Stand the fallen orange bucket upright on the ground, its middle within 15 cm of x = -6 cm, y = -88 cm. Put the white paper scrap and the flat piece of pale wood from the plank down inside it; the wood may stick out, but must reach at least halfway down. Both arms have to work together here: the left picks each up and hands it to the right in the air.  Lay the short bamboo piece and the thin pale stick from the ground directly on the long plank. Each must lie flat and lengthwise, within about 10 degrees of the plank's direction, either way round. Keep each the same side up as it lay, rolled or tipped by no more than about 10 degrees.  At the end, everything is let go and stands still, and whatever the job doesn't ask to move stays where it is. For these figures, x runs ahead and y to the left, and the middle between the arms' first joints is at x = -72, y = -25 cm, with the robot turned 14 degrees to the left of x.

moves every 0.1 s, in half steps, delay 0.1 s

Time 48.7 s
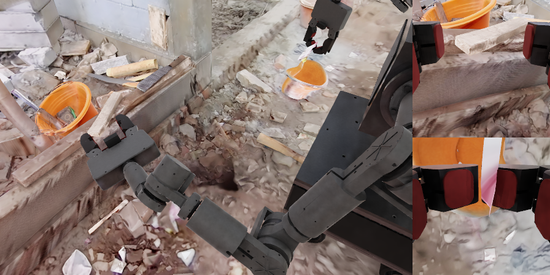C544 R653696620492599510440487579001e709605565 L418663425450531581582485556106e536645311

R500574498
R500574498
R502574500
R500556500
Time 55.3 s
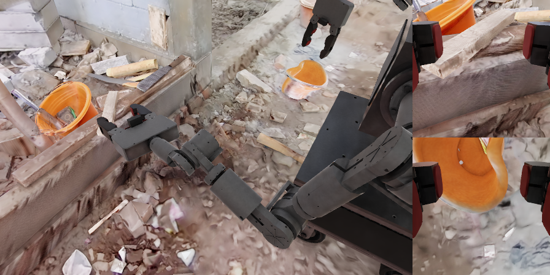C544 R654687620492599510439487579106e708602566 L422668447444531576581504558106e545651331

L454520468
L474542481
L489546493
L497538497
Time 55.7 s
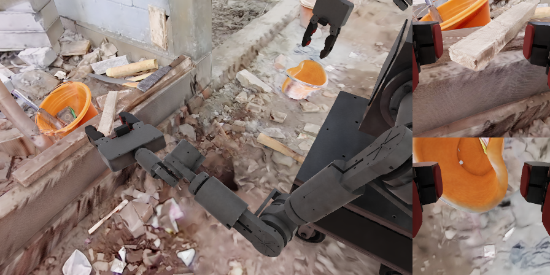C544 R654687620492599510439487579106e708602566 L415675442443531576581504559106e539648325

L500516500
hold
hold
hold
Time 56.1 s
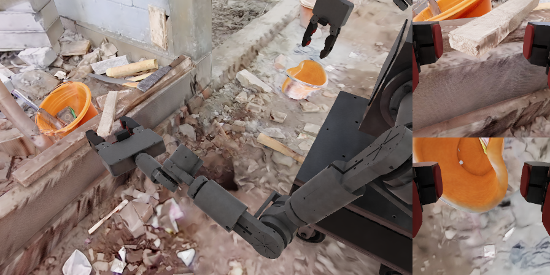C544 R654687620492599510439487579106e708602566 L415677442443531576581504559106e539648325

L507502504
L515502506501500502500
L524502510
L532502514
L528500511
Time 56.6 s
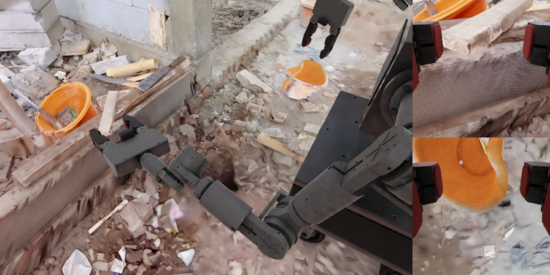C544 R654687620492599510439487579106e708602566 L419676444443529577581505559106e543651326

L525502508
L521504507
L523502508
L523502508
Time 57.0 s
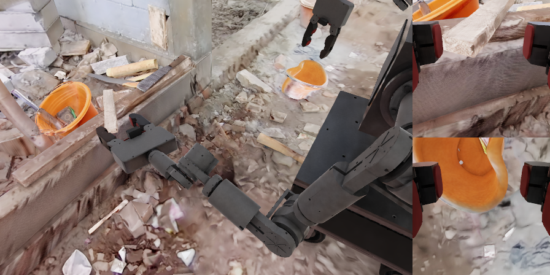C544 R654687620492599510439487579106e708602566 L424676446443529577581505559106e548653328

L521502507
L521502507
L523502508
L522502510
